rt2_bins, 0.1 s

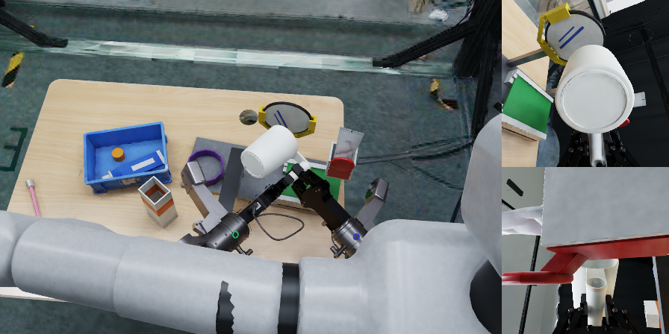R 363 179 200, 64 73 25, 1 32 -95, 20. L 335 197 207, 77 -59 -22, -1 -35 94, 17. Camera -147 225 1115, 49 4 -87, 8 -100 0

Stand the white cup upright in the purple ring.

0 128 128 128 128 128 128 255 128 128 128 128 128 128 125
